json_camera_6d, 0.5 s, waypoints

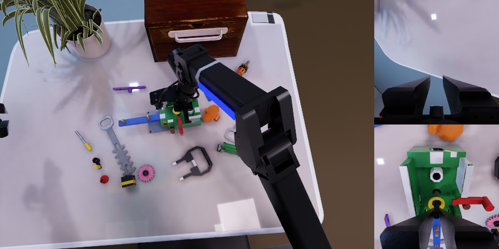R -29 -61 701, -23 33 91, 16 94 -30, 9. L -565 -22 630, -30 -18 94, -2 98 18, 22. Camera 759, -2 -30 -95
{"right": {"position": [-0.029, -0.061, 0.701], "rotation": [0.960, -0.077, 0.268, 0.159, 0.940, -0.303], "gripper": 0.009}, "left": {"position": [-0.565, -0.022, 0.630], "rotation": [0.954, -0.036, 0.296, -0.019, 0.984, 0.179], "gripper": 0.022}}

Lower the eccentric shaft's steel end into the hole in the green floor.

{"right": {"position": [-0.030, -0.057, 0.709], "rotation": [0.962, -0.070, 0.265, 0.152, 0.941, -0.303], "gripper": 0.000}, "left": {"position": [-0.565, -0.022, 0.630], "rotation": [0.955, -0.036, 0.296, -0.019, 0.984, 0.179], "gripper": 0.022}}
